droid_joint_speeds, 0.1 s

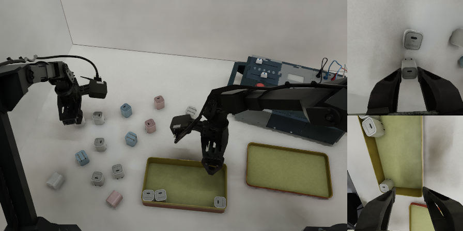R joints 36 23 21 12 57 -48, 248 -58 77, -27 4 -96, 94 -21 -27, 52. L joints 6 32 11 -1 46 85, 423 343 35, -1 0 -100, -98 -18 1, 29. Camera -110 44 820, 57 0 -82, 0 -100 0

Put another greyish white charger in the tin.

[-0.06, 0.15, -0.30, -0.13, 0.05, 0.13, 0.22, 0.00, -0.16, -0.03, 0.00, 0.19, 0.01, 0.77]
